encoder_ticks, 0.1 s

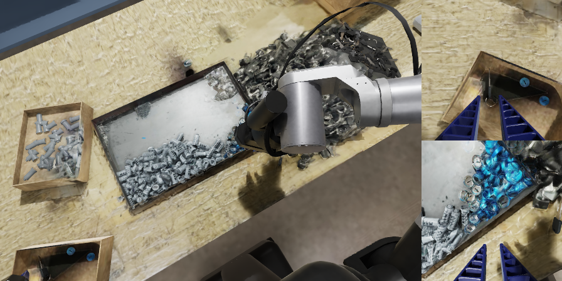R joints 47 -141 -66 -121 -113 61 11, 339 -184 88, 17 4 -98, -65 -74 -14, 18. L joints 2 80 34 -121 82 95 65, 341 414 107, 41 0 -91, -1 -100 0, 24. Camera 235 3 757, 25 -15 -96, -50 -87 1
2578,447,1295,672,766,2748,2178,18,2067,2955,2440,669,2986,3133,2789,24

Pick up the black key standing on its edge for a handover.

2653,545,1286,589,828,2820,2212,17,2067,2955,2440,669,2986,3133,2789,25
